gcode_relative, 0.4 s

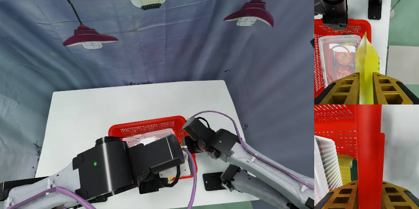R 157 -156 86, 19 23 -95, 6 -97 -23, 19. L 54 -28 307, -4 -36 -93, -100 -5 7, 13. Camera 32 -19 803, 42 -3 -91, -9 -100 -1

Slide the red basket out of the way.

T1 G91 G1 X0.0 Y0.0 Z0.0 A0.0 B0.0 C0.0 S0.0
T2 G91 G1 X-0.3 Y0.3 Z-0.9 A0.4 B0.0 C-0.1 S0.0
